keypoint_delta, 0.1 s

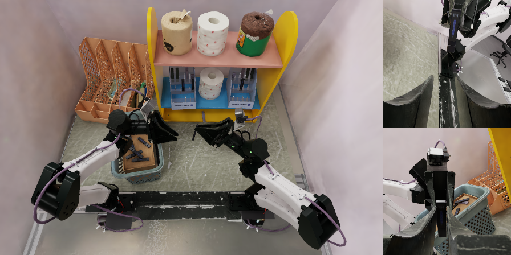R 49 629 373, -82 -39 42, 23 45 86, 12. L -43 679 369, 100 -9 -1, -6 -50 -86, 30. Camera 951, 3 86 51, 100 -3 0

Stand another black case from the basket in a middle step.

R517519511525514557529501532 L487499493505528507494518522
